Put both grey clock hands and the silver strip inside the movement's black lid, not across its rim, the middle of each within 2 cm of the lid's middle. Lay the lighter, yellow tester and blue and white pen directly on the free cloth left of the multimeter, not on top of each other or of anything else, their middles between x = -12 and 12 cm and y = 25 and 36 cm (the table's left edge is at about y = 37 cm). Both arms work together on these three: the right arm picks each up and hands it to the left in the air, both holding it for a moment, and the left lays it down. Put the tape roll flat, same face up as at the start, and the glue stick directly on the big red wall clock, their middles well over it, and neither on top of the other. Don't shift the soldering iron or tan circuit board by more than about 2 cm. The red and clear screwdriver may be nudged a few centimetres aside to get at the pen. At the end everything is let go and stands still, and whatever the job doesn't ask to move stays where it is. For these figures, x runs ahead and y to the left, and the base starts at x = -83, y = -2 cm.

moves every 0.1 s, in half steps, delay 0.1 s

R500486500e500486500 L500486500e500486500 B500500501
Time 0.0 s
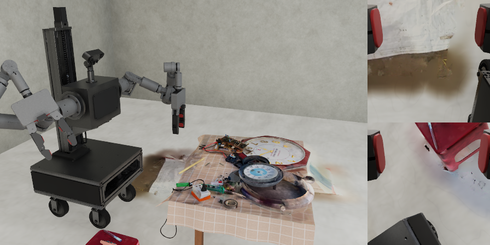C520 R354669608550584480422533446106e269626596 L489721811500600500464500407106e472657854 E500534

R497474499e500472500 L500472494e499474498
R497472497e499466498 L500468494e499468498
R495472498e498464494 L498468494e495468498
R496466500e499460496 L499464496e495464498
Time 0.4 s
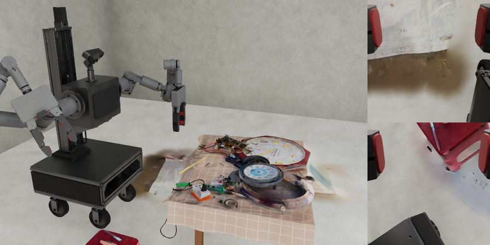C520 R355664609550584480422533446106e269621596 L489716811500600500464500407106e473653854 E500534

R497466499e497460497 L500464496e497464497
R497470497e497462497 L500466494e497466497
R496466500e498458494 L498464494e497464497
R496470500e495460493 L500466494e495466498
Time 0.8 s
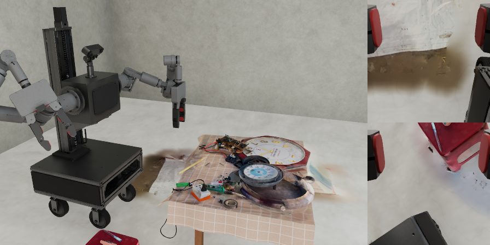C520 R355657609550584480422533447106e270615597 L489709811501600500464500407106e473646855 E500534

R497466499e496456495 L500464494e495464498
R497466499e496460495 L498464494e495466498
R495472498e495460493 L500466496e494468496
R496466500e495458493 L500464496e495464498
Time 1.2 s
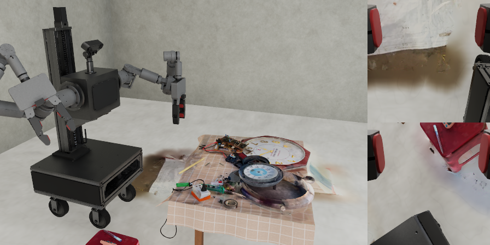C520 R355650608550584480422533446106e270608597 L489702811500600500464500407106e473639855 E500534

R497466499e496458495 L500464494e495464498
R497470499e495460493 L498466494e495466498
R496480500e495470493 L498478494e495478498
R496480500e496472495 L500478494e495478498
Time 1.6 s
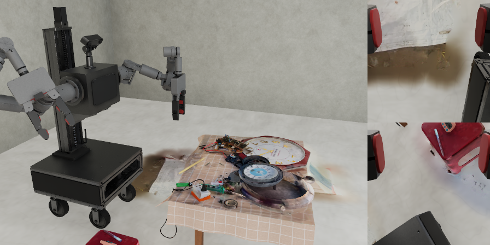C520 R355643608550584479422533446106e270601597 L489696811500600500464500407106e473632855 E500534

R497478499e496470495 L500476494e495476498
R497484499e496478495 L500482494e495484498
R497498499e496492495 L500496494e495496498
R496502500e495494493 L498498494e495500498
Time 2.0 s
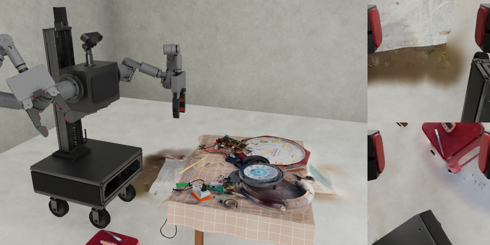C520 R354640608549585480422533447106e270598597 L489692811501600500465500406106e473629855 E500534

R496502500e495494493 L498498494e494500496
R497502497e495494493 L498500494e495500498
R497502497 L500500494
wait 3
B504502500
B509504500
B513506500
B517508500
B518509500
B519509500
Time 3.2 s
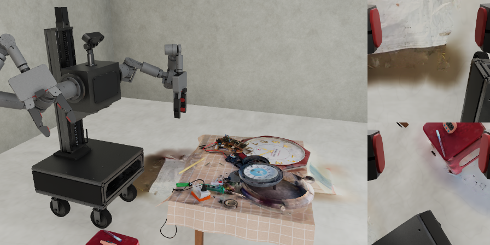C520 R357640608549584480422533446106e272598597 L492692811501600500465500406106e476629855 E500534

B519509500
B519509500
B519509500
B519509500
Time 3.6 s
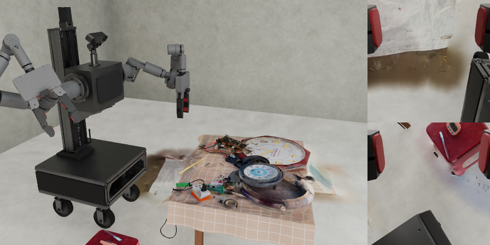C520 R362640609549584480422533446106e277598597 L497692811501600500465500406106e481629855 E500534

B519509500
B518509500
B518509500
B518509500
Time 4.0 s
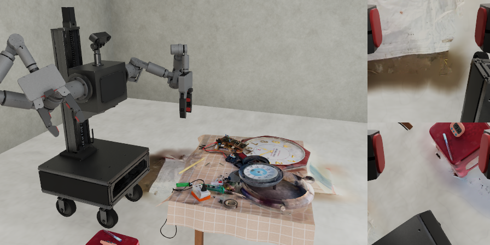C520 R367640609549584480422533446106e282598597 L502692812501600500465500406106e485629856 E500534

B519509500
B519509500
B519509500
B519509500
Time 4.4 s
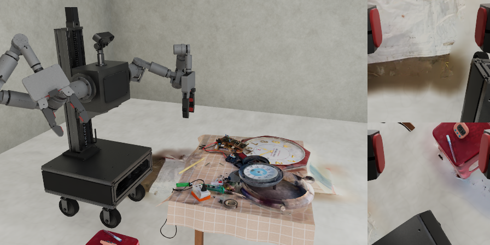C520 R372640609549584480422533446106e287598598 L507692812501600500465500406106e490629856 E500534

B518509500
B518509500
B518509500
B519508500
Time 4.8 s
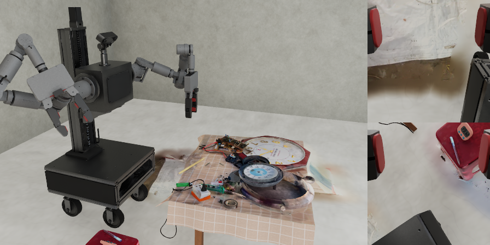C520 R377640610549584480422533446106e292598598 L511692812501600500465500406106e495629856 E500534

B519508500
B519509500
B519509500
B519509500
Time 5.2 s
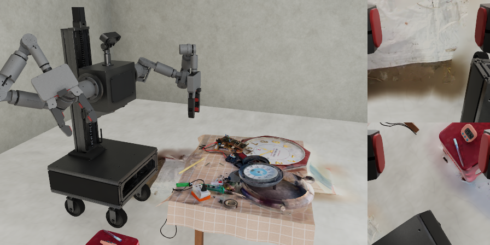C520 R381640610549584480422533446106e297598598 L516692813501600500465500406106e500629857 E500534

B519509500
B519509500
B518509500
B518509500
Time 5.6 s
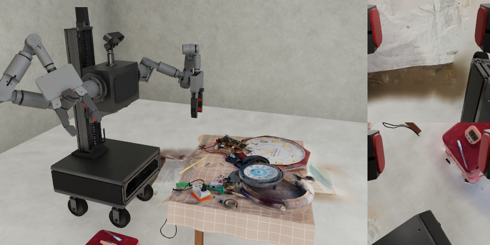C520 R386640610549584480422533446106e302598599 L521692813501600500465500406106e505629857 E500534

B518509500
B519509500
B519509500
B519509500
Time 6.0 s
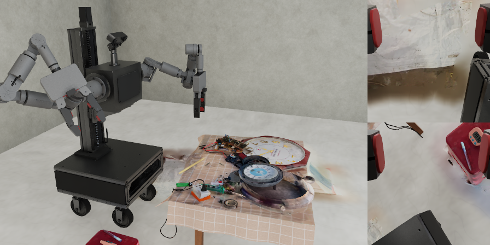C520 R391640611549584480422533446106e306598599 L526692813501600500465500406106e510629857 E500534

B519509500
B519509500
B519509500
B518509500
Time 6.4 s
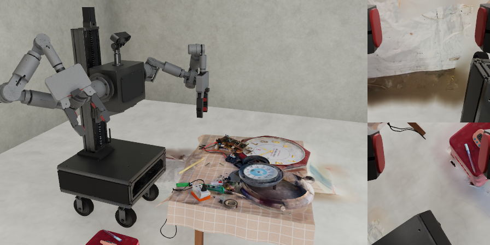C520 R396640611549584480422533446106e311598600 L531692814501600500465500406106e514629858 E500534

B518509500
B518508500
B519508500
B519508500
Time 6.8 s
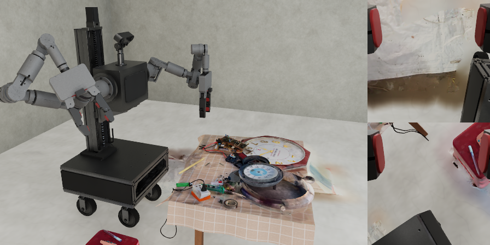C520 R401640612549584480422533446106e316598600 L536692814501600500465500406106e519629858 E500534

B519509500
B519509500
B519509500
B519509500
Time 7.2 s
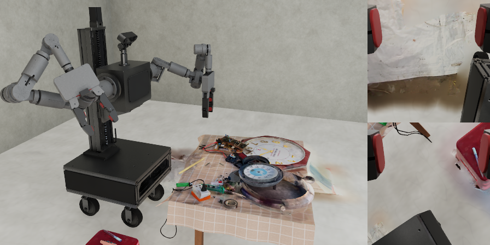C520 R406640612549584480422533446106e321598600 L541692814501600500465500406106e524629858 E500534

B518509500
B518509500
B518509500
B519509500
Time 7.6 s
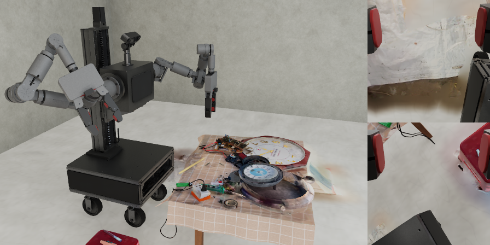C520 R410640612549584480422533446106e326598601 L545692815501600500465500406106e529629859 E500534

B519509500
B519509500
B519509500
B519509500
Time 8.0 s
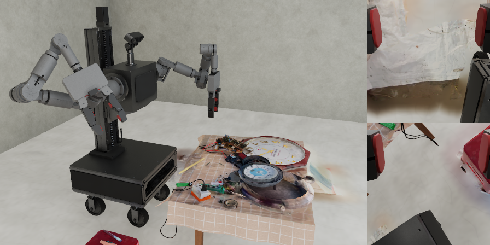C520 R415640612549584480422533446106e331598601 L550692815501600500465500406106e534629859 E500534

B519509500
B518509500
B518509500
B518509500
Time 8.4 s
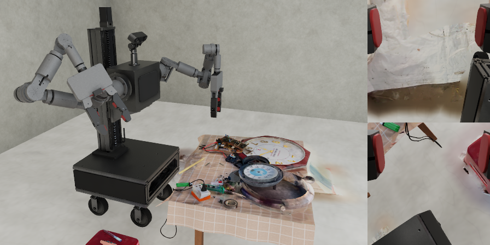C520 R420640613549584480422533446106e335598601 L555692815501600500465500406106e538629859 E500534

B519509500
B519509500
B519509500
B519509500
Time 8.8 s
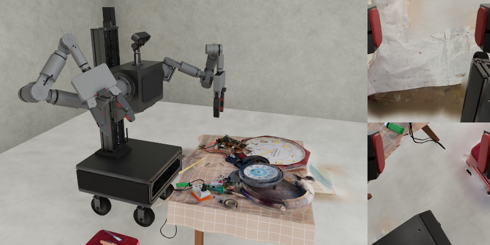C520 R424640613549584480422533446106e340598602 L559692816501600500465500406106e543629860 E500534

B519508500
B518508500
B518509500
B518509500
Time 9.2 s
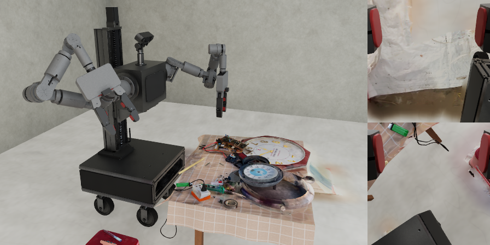C520 R430640613549584480422533446106e345598602 L565692816501600500465500406106e548629860 E500534

B519509500
B519509500
B519509500
B519509500
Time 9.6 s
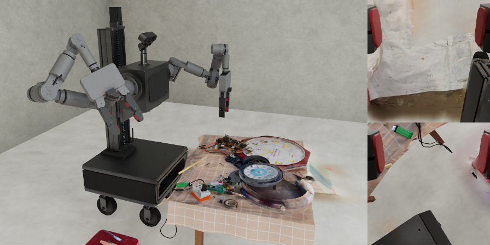C520 R435640614549584480422533446106e350598602 L570692816501600500465500406106e553629860 E500534

B519509500
B519509500
B519509500
B518509500
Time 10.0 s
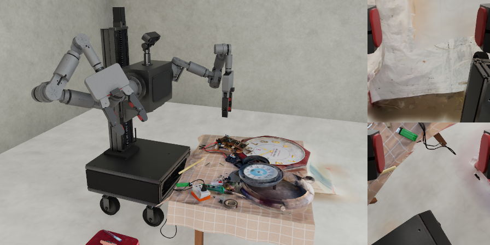C520 R440640614549584480422533446106e355598603 L575692817501600500465500406106e558629861 E500534

B518509500
B518509500
B519509500
B519509500
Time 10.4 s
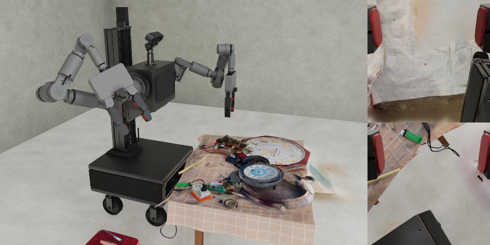C520 R444640615549584480422533446106e360598603 L579692817501600500465500406106e563629861 E500534

B519509500
B519508500
B518508500
B518508500
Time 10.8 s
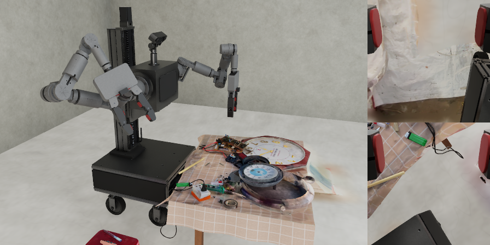C520 R449640615549584480422533446106e365598603 L584692817501600500465500406106e568629861 E500534

B518509500
B519509500
B519509500
B519509500
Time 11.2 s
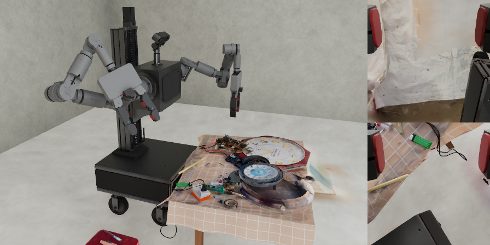C520 R454640615549584480422533446106e369598604 L589692818501600500465500406106e572629862 E500534

B514507500
B510505500
B505503500
hold
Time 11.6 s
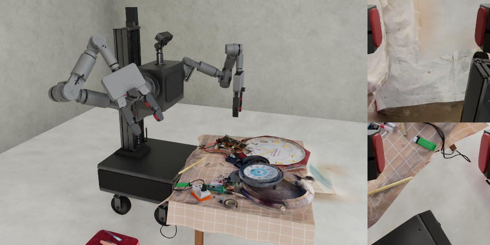C520 R458640615549584480422533446106e373598604 L593692818501600500465500406106e576629862 E500534

hold
hold
R506502500509510501500 L495498487488504507500
R512504497519520503500 L489496472477508511500
R520506492530534505500 L480496450462516517500e477506567
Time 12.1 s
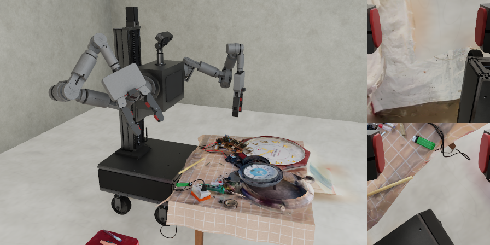C520 R458641615548586481420533451106e373596604 L592691815498600493462493408106e576630865 E500534

R529510491537544507500 L472496434450522522500e470518576
R534514487538550509500e506452515 L467496431447526519500
R535514486538550509500e510452515 L462500431448530514500
R535516484535552508500 L456500427448534510500
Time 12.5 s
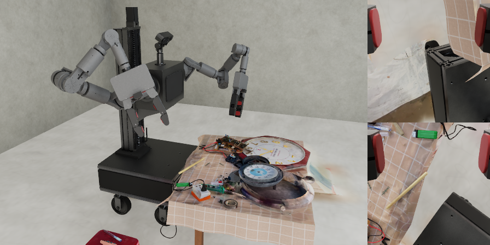C520 R464643614539591489409537484106e375589606 L587691804483592465451461422106e571634876 E500534

R536520482535552508500 L453500424448536505500
R536520482533552507500 L451496425449536501500
R536522482531552507500 L449496425449536496500
R538522483531552507500 L446494427451536489500
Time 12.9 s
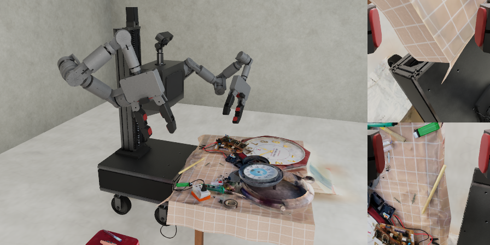C520 R472647610532595501411530534106e380580607 L576691786465570438435434462106e564650877 E500534

R540524480531554509500 L443490426450534487500
R540524480529554508500 L441488426450534483500
R540526480529556508500 L439488425449532479500
R540524480529554508500 L439486427449528475500
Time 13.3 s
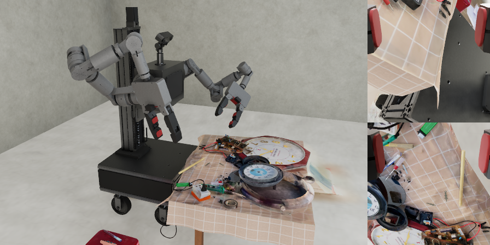C520 R481652606529595510432513572106e388574606 L564689770454550427423437506106e558664870 E500534

R541526480529554508500 L437486428451526474500
R541528480529556508500 L436484430454524471500
R543528479529558508500 L436482430453522467500
R543526479527556509500 L435482433451520463500
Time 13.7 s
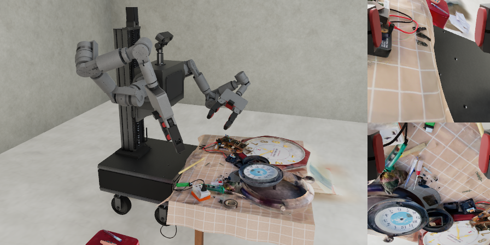C520 R490658601530594519467492594106e395570603 L551685755447532422417463542106e549676861 E500534

R540526480527554509500 L434480436452516461500
R541528480530556510500 L449484451464510469500
R543528479530556510500 L463488465476506477500
R541528480527554509500 L480494482489504487500
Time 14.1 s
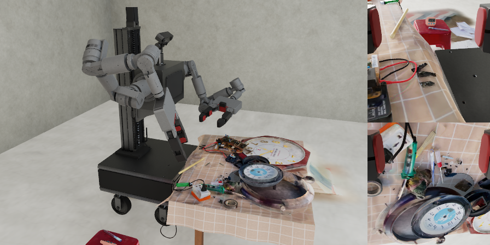C520 R498663597532591524504473596106e402569601 L539682743444522420417497556106e540684852 E500534

R540528480527554509500 L496500495
R541528478528554511500
R543528477530556510500
R541528478530554510500
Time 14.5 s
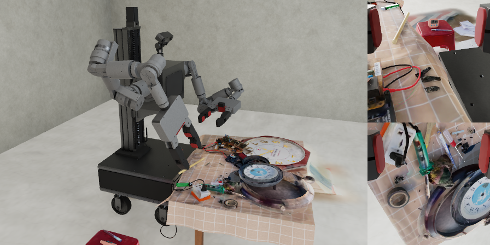C520 R508669592538588529548455575106e410569598 L537681741445521419418505557106e538686851 E500534

R541526478528552511500
R541528478530552510500
R543528477530554512500
R543528477532554511500
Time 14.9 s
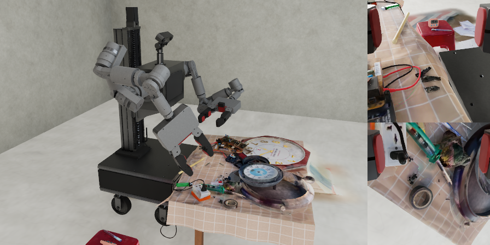C520 R517675587544584532575447539106e417571595 L537681741445521419418505557106e538686851 E500534

R544528476532554511500
R544528474532554511500
R542528475532554511500
R543528477532552511500
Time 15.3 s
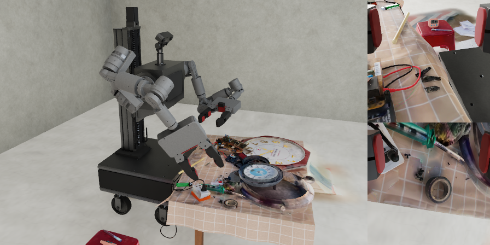C520 R527681582550580532586450492106e424574592 L537681741445521419418505557106e538686851 E500534

R542528475532552511500
R542530475534552510500
R544530474533550508500
R544528474533550508500
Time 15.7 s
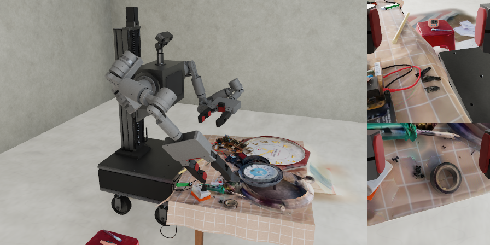C520 R534686577555577531580462453106e429578590 L537681741445521419418505557106e538686851 E500534

R500500500500500500500 B500500500
R500500500500500500500
R519502493515524505500
R506500498505506502500
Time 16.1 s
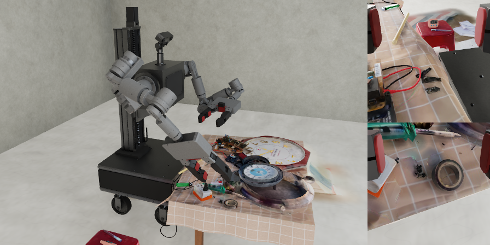C520 R535686576556577530576466444106e429578590 L537681741445521419418505557106e539686851 E500534

hold
hold
hold
hold
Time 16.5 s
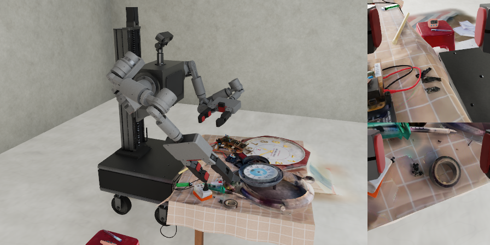C520 R536686574556577530575468442106e430578590 L537681741445521419418505557106e539686851 E500534

hold
R507500495507510502500
R513500489514520503500
R517502483521532505500
R522502480526538505500
R524502480526540507500
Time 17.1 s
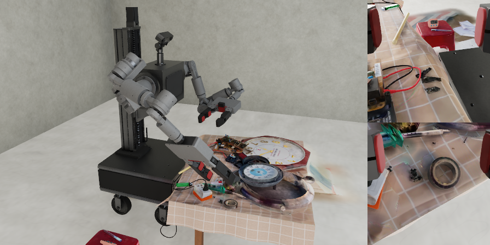C520 R539686573559575529565477428106e431579589 L537681741445521419418505557106e539686851 E500534

R522504480527540509500
R526516479524536506500
R530528478521530505500
R525544482512516502500
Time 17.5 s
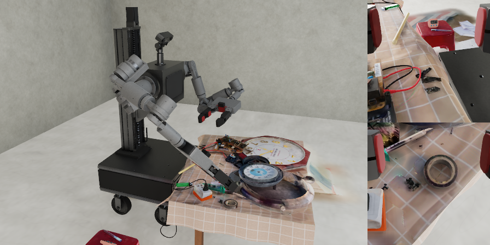C520 R544689568563573526542495410106e434581588 L537681741445521419418505557106e539686851 E500534

R519562488
R510536494
R502510499
hold
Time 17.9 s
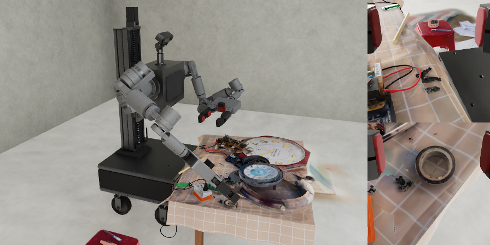C520 R547698566563573525538499408106e439586586 L537681741445521419418505557106e539686851 E500534

hold
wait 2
R509520501500502500490
R519538504498502501490
R519542503
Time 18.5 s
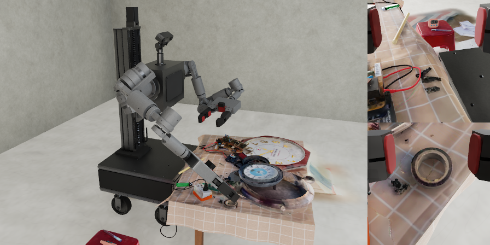C520 R549700566564573524537498407093e440587586 L537681741445521419418505557106e539686851 E500534

R516540502498502501495
R511532502500502500492
R507526502500500500508
R508526503
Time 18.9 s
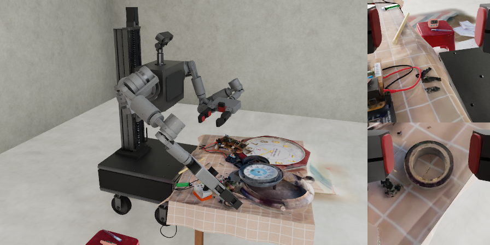C520 R552708566564573523536497407091e443591586 L537681741445521419418505557106e539686851 E500534

R508524503
R503512501500500500460
R500504500500500500460
R500502500500500500460
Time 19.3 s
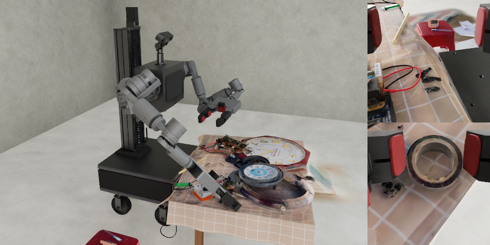C520 R553712567564573524537498407050e444593585 L537681741445521419418505557106e539686851 E500534

R500502500500500500472
R500502500500500500481
R500502500500500500481
R500502500500500500481
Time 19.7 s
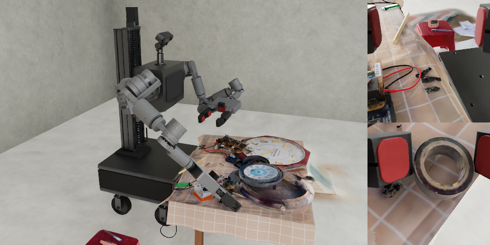C520 R553712567564573523537498407029e445593585 L537681741445521419418505557106e539686851 E500534

hold
R497482499
R495462498
R495446498
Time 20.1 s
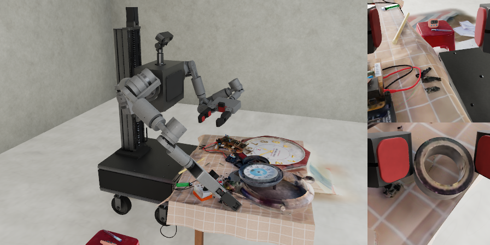C520 R553710567564573523537497407029e444592585 L537681741445521419418505557106e539686851 E500534

R495442498
R497440497
R495438498
R497464499
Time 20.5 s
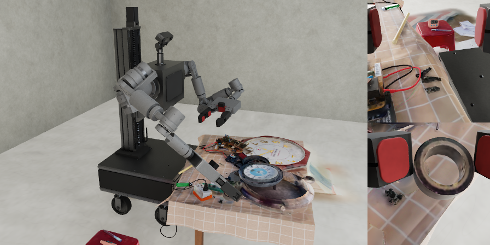C520 R552697566565573523536497407029e441586587 L537681741445521419418505557106e539686851 E500534

R502488499
hold
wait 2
R514484525500498500490
R530468550501496497490
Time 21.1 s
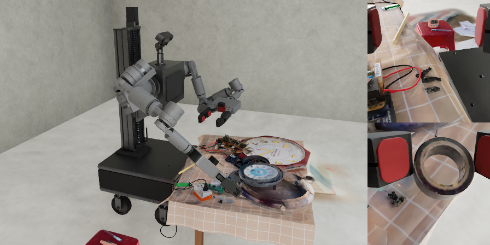C520 R552694566564573523537497407029e440583588 L537681741445521419418505557106e539686851 E500534

R550454577501494497490
R560450592501494497490
R569462604501492497490
R570478606501490497490
